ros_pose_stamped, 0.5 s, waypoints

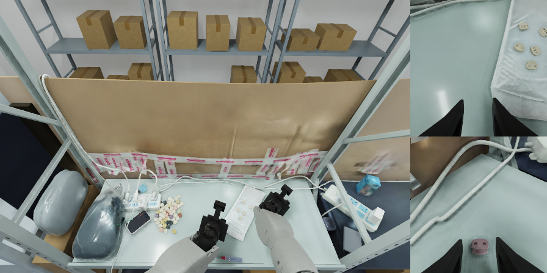R 646 -329 27, 56 -66 -50, -76 -65 0, 33. L 512 3 96, 66 -24 -71, -35 -94 -1, 28. Base. Camera 161 62 944, 71 -1 -71, 0 -100 1
right_pose: {position: {x: 0.6456, y: -0.3291, z: 0.0265}, orientation: {x: 0.785, y: -0.362, z: 0.456, w: 0.210}}
right_gripper: {position: 0.0332}
left_pose: {position: {x: 0.5124, y: 0.0032, z: 0.0956}, orientation: {x: 0.909, y: -0.165, z: 0.377, w: 0.064}}
left_gripper: {position: 0.0277}
base: {forward: 0.0000, left: 0.0000, turn_left: 0.000}

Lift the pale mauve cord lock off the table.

right_pose: {position: {x: 0.6482, y: -0.3318, z: 0.0155}, orientation: {x: 0.785, y: -0.361, z: 0.456, w: 0.210}}
right_gripper: {position: 0.0343}
left_pose: {position: {x: 0.5125, y: 0.0033, z: 0.0954}, orientation: {x: 0.909, y: -0.165, z: 0.377, w: 0.063}}
left_gripper: {position: 0.0276}
